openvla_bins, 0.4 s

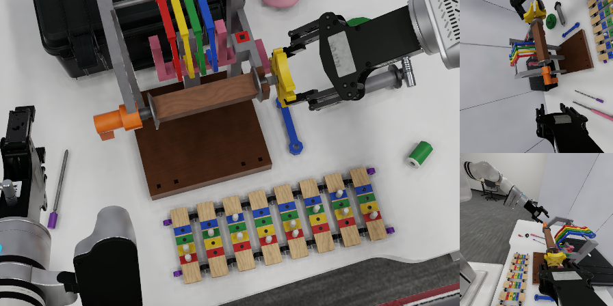R 68 -82 650, -81 26 52, -26 -96 9, 45. L -203 -14 630, -16 -65 75, -1 76 65, 50. Camera 822, 0 -34 -94

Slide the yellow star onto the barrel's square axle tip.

126 129 128 128 128 128 137 128 128 128 128 128 128 202
